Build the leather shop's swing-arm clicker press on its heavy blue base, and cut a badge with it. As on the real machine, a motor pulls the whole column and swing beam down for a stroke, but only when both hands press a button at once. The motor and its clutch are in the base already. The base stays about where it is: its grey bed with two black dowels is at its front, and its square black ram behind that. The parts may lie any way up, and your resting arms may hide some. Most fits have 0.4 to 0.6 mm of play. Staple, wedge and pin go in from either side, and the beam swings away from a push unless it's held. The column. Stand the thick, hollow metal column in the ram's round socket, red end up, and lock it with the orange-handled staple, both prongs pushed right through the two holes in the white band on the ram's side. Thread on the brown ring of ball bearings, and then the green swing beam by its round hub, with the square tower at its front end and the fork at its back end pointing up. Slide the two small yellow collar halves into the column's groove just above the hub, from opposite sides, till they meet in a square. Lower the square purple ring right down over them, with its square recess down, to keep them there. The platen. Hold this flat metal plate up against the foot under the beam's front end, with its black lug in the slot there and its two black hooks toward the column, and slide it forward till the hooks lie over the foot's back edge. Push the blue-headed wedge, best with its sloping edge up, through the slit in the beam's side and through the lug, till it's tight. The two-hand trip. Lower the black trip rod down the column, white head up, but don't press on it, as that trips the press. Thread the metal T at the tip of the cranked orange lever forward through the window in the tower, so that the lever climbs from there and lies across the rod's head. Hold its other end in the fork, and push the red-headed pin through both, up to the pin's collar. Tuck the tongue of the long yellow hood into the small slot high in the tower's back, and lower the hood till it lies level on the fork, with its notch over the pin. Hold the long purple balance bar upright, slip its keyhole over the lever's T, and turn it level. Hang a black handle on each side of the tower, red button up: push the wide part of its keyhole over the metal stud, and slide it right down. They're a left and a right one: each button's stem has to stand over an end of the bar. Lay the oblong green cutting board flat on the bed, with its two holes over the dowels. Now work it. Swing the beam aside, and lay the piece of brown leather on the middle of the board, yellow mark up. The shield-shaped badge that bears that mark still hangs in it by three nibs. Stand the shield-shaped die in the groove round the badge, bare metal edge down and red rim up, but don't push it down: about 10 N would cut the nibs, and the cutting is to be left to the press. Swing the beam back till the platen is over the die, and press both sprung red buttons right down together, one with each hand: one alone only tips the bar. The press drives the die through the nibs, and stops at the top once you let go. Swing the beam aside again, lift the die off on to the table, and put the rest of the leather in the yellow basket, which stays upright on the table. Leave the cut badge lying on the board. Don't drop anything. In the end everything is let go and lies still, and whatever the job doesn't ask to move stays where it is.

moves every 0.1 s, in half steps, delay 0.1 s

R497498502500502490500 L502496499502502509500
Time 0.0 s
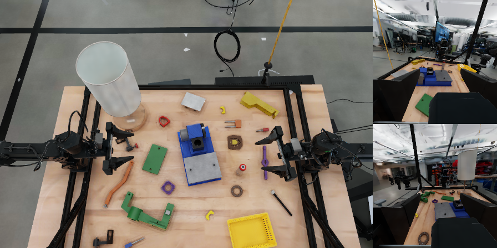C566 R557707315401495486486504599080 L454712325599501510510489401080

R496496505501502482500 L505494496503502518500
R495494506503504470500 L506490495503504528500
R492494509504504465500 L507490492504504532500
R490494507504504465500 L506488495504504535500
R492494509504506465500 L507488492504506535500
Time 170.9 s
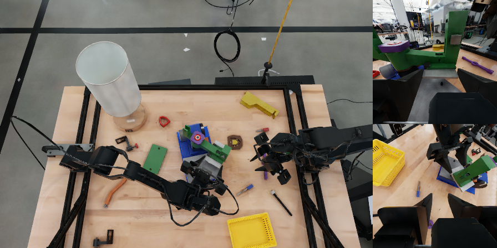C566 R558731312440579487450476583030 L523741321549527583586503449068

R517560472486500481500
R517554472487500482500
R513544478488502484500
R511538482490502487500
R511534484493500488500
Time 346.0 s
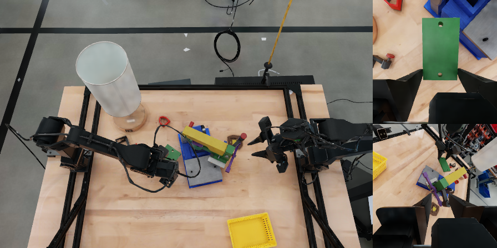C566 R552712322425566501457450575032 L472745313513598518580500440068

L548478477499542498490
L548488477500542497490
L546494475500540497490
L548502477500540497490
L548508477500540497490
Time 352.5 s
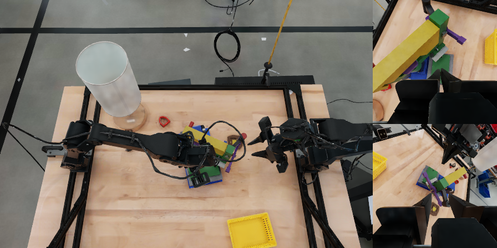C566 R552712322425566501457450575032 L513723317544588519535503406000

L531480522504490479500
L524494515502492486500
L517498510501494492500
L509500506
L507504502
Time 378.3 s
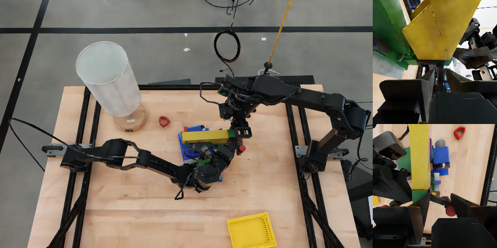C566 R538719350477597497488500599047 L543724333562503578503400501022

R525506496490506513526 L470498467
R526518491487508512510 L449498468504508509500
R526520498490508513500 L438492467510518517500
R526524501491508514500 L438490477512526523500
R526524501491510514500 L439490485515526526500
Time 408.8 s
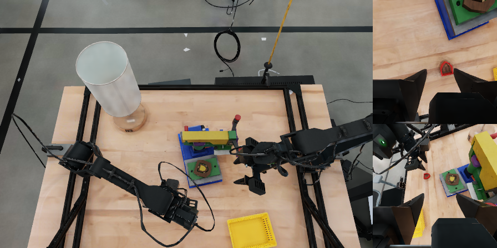C566 R536715301438577485505523597064 L486746282513598513597489480052

R452538466506494485500 L475472534494522485500
R452540469506494485500 L475474534495522486500
R450542470506496485500 L475472534496520485500
R450544470506496485500 L474472535495520484500
R450544470506496485500 L472472533497520482500
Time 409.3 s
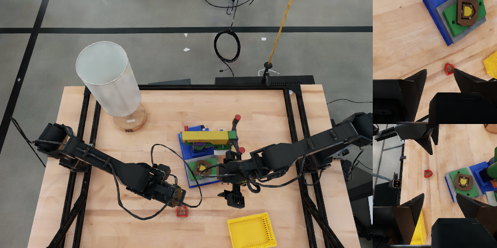C566 R524725292449585487503517599064 L480738290527596504590476464052

R448546471508496484500 L474472535500520483500
R450546470509496486500 L472472533501520482500
R450544470509496486500 L474472535501518482500
R450544470508498487500 L474472535503518480500
R450544473506498485500 L474472535503518480500
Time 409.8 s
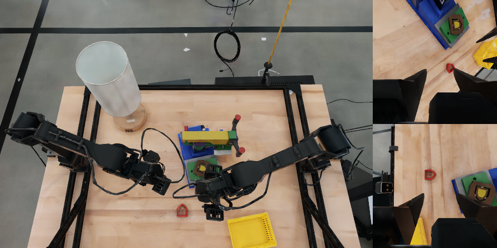C566 R512737284461592492501510600064 L473731299542591497578462450052

R448544471506498485500 L472470536506518478500
R448544471509496486500 L472468539508516477500
R458538474508498487500 L474470532507514480500
R465532476507498490500 L472468536509514476500
R468526481506498491500 L469468538512514476500
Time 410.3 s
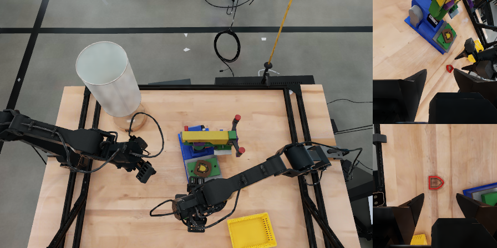C566 R500748277473596497500503600064 L466723308558582495562452438052

R478520487504498495500 L477474532510510480500
R491510494 L481478524511508484500
L482480523509506486500
L484480522509506486500
L486484518509504488500
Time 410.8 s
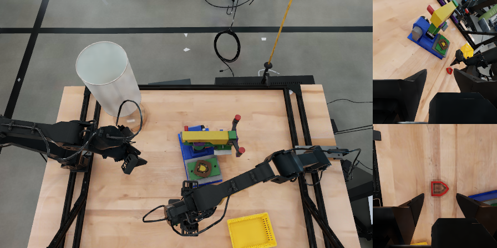C566 R497752275476597499499501600064 L461716316569572497549450429052

L491490512505502494500
L493492510504502495500
L493494510504502495500
L493494508504502495500
L495494506505502496500
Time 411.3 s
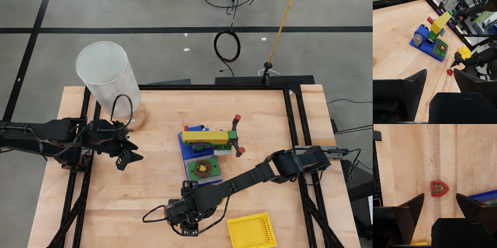C566 R497751275476597499499501600064 L459714319574567498544450425052

L495494506505500496500
L495494506504500495500
L496494505
L498498504
hold
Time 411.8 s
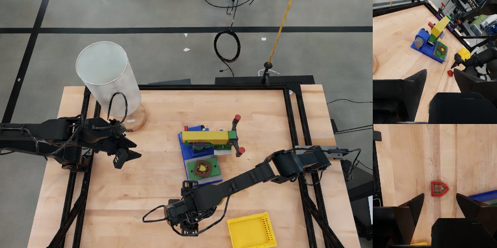C566 R497751275476597499499501600064 L458713320576565499542450424052

hold
hold
R496516501
R491528504
R491528502
R493522500
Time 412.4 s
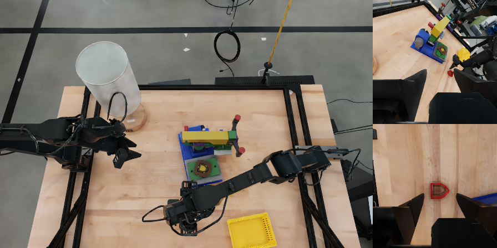C566 R495755276476597499499501600064 L457713320576565499542450424052

R494518499
R496518501
R496516501
R496510501
R497508500
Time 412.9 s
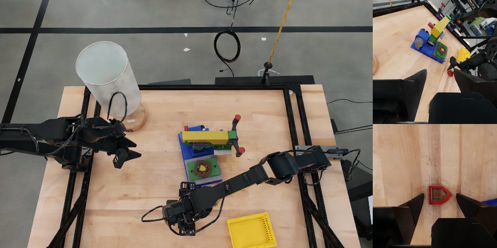C566 R494759276476597499499501600064 L458712320576565499542450424052

R499508498
R499510498
R499512498
R497508500
hold
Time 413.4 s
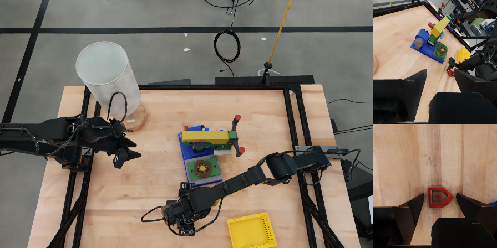C566 R494762276476597499499501600064 L457712320576565499542450424052

hold
hold
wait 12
R500500500502500499460
R502502499502500499460
R500500500500500500460
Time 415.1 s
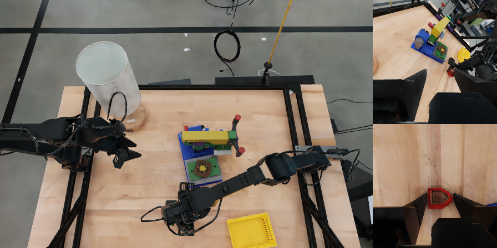C566 R494762276477597499499500600049 L458712320576565499542450424052

R500500500500500500460
R498498501500500500460
R498498501500500500460
hold
hold
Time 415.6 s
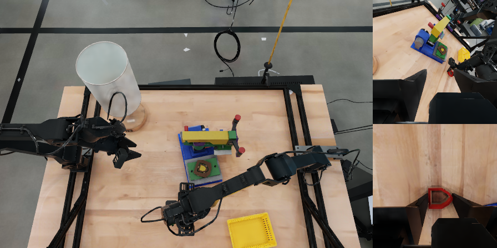C566 R494762276477597500499500600045 L458712320576565499542450424052

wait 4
R500480500
R500462500
R504452509499512498490
R512452519498526497490
R515464526496536495490
R513474528496538495490
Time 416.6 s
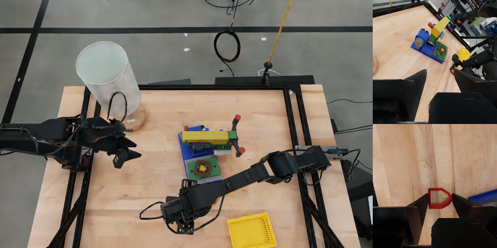C566 R495753278479598501509501600045 L458712320576565499542450424052

R513480528498538497490
R516482528499538496490
R516480528498538497490
R516482528498538497490
R516482528498538497490
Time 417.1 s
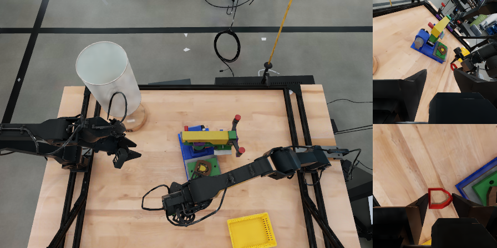C566 R498748285483598505541502591045 L458712320576565499542450424052

R516484528499538496490
R514484529500538497490
R514484529500540497490
R516486528500540497490
R516488528499540498490
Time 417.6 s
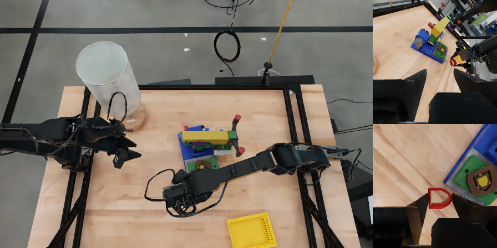C566 R502744292489599510569501572045 L458712320576565499542450424052

R514488529500538500490
R516490528502538499490
R516492528502538499490
R515494526502538499490
R515496526502538499490
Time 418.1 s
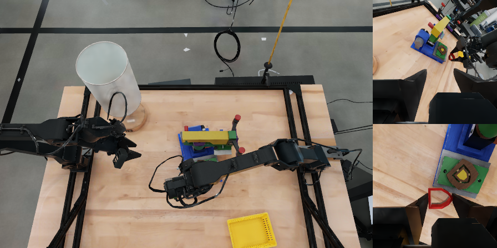C566 R505742299494599513589500546045 L458712320576565499542450424052

R514496529503540500490
R516498528503540500490
R516498528504538499490
R516498528504538499490
R516498528506538501490
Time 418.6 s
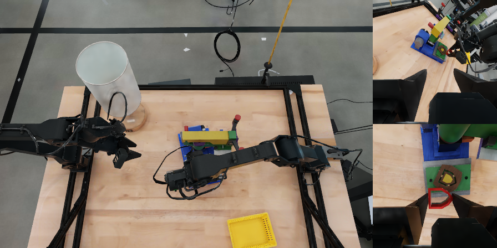C566 R509741306499598517599498514045 L457712320576565499542450424052

R514500529504540502490
R513500528504540502490
R514500525506536501490
R514500522506530501490
R511500514503520500490
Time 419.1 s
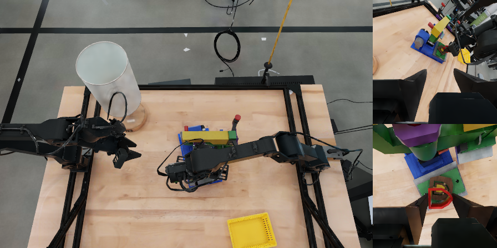C566 R512741313504598521598500481045 L457712320576565499542450424052

R504506509501510502490
R501510504501506502490
R501510502
R502510503
R502510503502502499490
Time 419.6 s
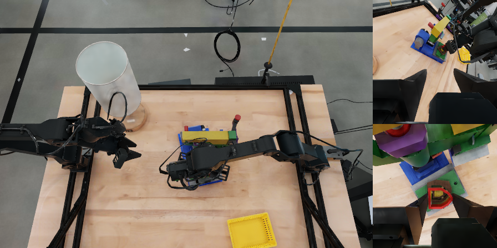C566 R513743315505597522596501473045 L457712320576565499542450424052

R501508504502504499490
R500508503
R498504501
hold
hold
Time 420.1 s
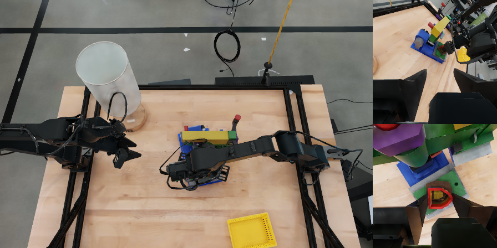C566 R513745315506597522596500472045 L457712320576565499542450424052

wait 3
R501504502500502500490
R501506502
R501508502501502502490
R500508500
R500504500
hold
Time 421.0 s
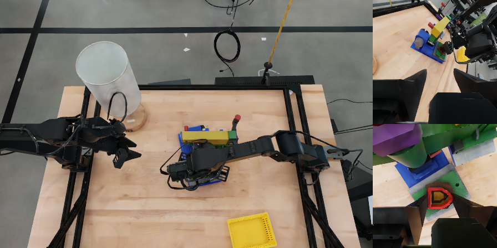C566 R514746316506597523596501471045 L457712320576565499542450424052

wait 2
R500500500
R500504500
R500506500
R502506499
R502504499
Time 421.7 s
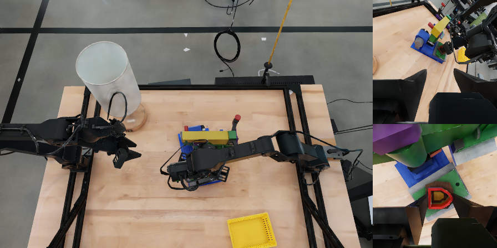C566 R513747315506597523596501471045 L457712320576565499542450424052

hold
hold
hold
hold
R500500500500500500515
R500502500500500500515
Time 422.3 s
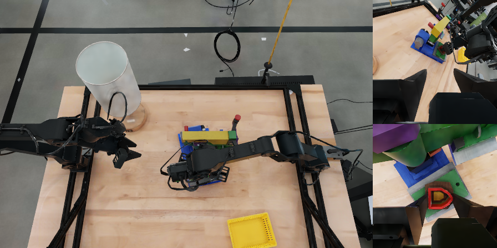C566 R514747315506597523596501471046 L457712320576565499542450424052

R500500500500500500513
R500500500
hold
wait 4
R499486498
R498474494
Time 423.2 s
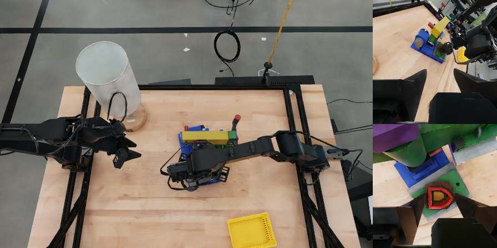C566 R513747315505597523596502471059 L457712320576565499542450424052

R496456488
R498450487
R498466491
R500490497
hold
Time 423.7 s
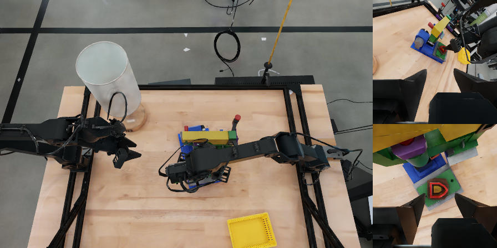C566 R513738313506597523596501471059 L457712320576565499542450424052

hold
hold
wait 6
R507476512494496505460
R512452529486490508460
R519430546482484513460
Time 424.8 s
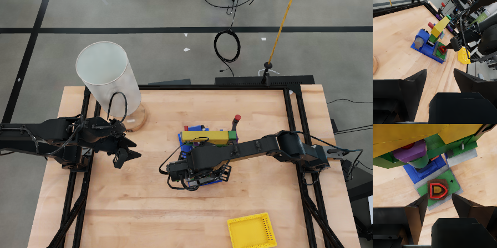C566 R514735315504598520596502472037 L457712320576565499542450424052

R524418552480480517474
R529414556483480520487
R532416556484480522500
R536442555490486520500
R538464554493492518500
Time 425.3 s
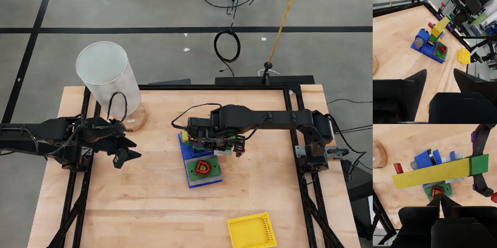C566 R520715328486599505598515487000 L457712320576565499542450424052

R539476548495496514500
R543494548497502510500
R549514549499508506500
R544520542501508504500
R538520537500508503500
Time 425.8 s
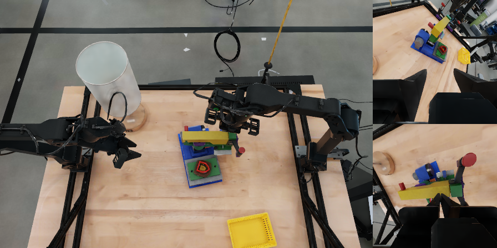C566 R531712341476597502596524485000 L457712320576565499542450424052

R532520529500508503500
R527520522498508501500
R522516519500506500500
R513510510
R505512506
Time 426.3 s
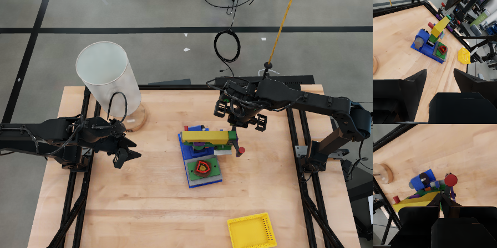C566 R537716348475597504594525478000 L457712320576565499542450424052

R500516503
R500516503500502500500
R500514503
R500510503
R500512500
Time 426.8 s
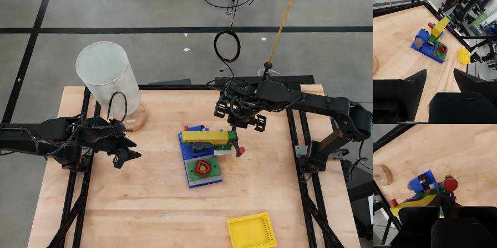C566 R537719348475597504594526478000 L457712320576565499542450424052

R501512502
R498512501
R501508502
R501504502
hold
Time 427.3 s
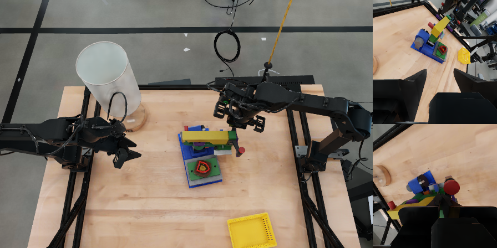C566 R537721349475597504594526478000 L457712320576565499542450424052

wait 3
R501500492
R501500482
R500500477498498501500
R503500478
R504500472500494500500
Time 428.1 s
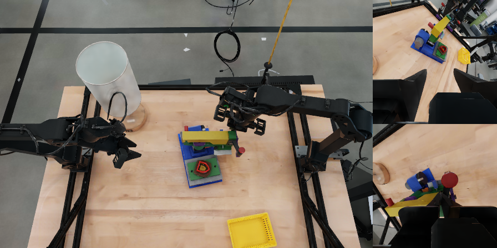C566 R537721345474597503594526478000 L457712320576565499542450424052

R505502464500490500500
R503502450500484500500
R501502442500480500500
R495502434502476499500
R487502430500476500500
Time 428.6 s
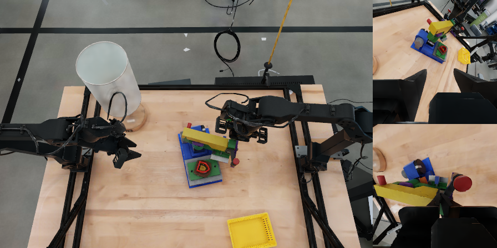C566 R538721334474596501596526490000 L457712320576565499542450424052

R490500453500484500500
R483500458499486498500
R471500447500484500500
R477500460500488500500
R471500462500490500500
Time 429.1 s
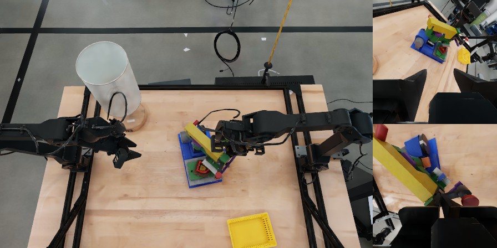C566 R533721320474597497596526505000 L457712320576565499542450424052

R461500457500488500500
R455500456500488500500
R459500468500492500500
R467500480
R474500485
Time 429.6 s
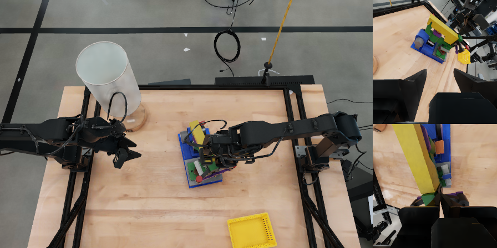C566 R524721311475597494596526513000 L457712320576565499542450424052

R479500488
R484500492500498500500
R503494498
R518486501
R522476503
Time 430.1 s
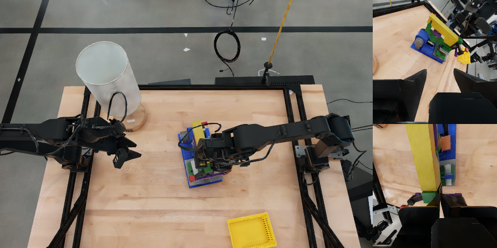C566 R521721309475597494596526513000 L457712320576565499542450424052

R518468504
R510480503
R504492502
hold
hold
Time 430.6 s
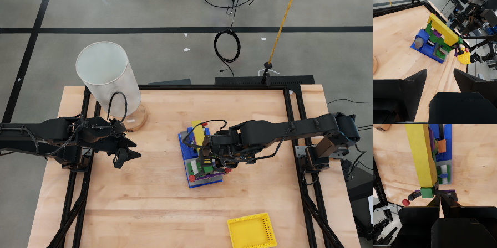C566 R524716310475597494596526513000 L457712320576565499542450424052

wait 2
R502480499502490503500 L517498492507508502460
R503460498504480505500 L534494482512516506460
R505460496508468507500 L551492475519524508461
R506472495509464508500 L561494472520528510480
R505484496510462510500 L566492468521530512500
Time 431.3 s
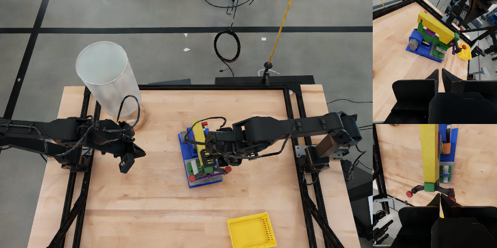C566 R525710309473596493591528529000 L465712316572569496534459415002

R505488496510462510500 L566490468521528512500
R503494498506478505500 L540494480514518505500
R503496498506478505500 L540494480514518505500
R504496499510472507500 L554494475517522510500
R504498499508478507500 L542494479513518508500
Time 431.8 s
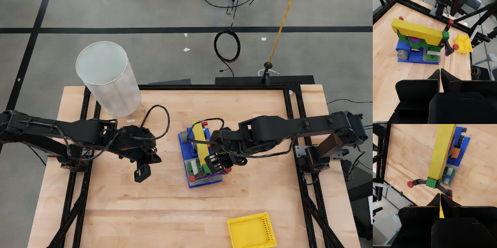C566 R526708309468595492579531553000 L479710310566575492518474405000

R505498496508478507500 L541496482513518508500
R505498496509472506500 L554494475516522508500
R503496498508476504500 L543494481512518506500
R503498498508478507500 L543496481514520505500
R505498496509474508500 L555494477516524508500
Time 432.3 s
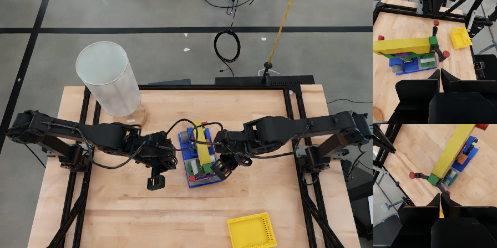C566 R527707308465593492564530571000 L490709305559580490502487401000

R503500498508478507500 L543494478513518508500
R503500498509474506500 L543496481513518508500
R505500496512470509500 L550498477513522508500
R503498498509478506500 L537498482511516504500
R503500498509478506500 L517518492506508501500
